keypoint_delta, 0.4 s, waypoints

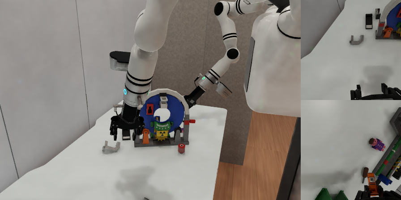R 147 445 1013, -66 75 -4, -59 -54 -60, 22. L -71 334 575, -22 92 33, 96 15 23, 48. Camera 515, 0 37 93, 100 0 0

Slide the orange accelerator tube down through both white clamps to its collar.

R518503493477481488510509506 L500500500496499499505501501
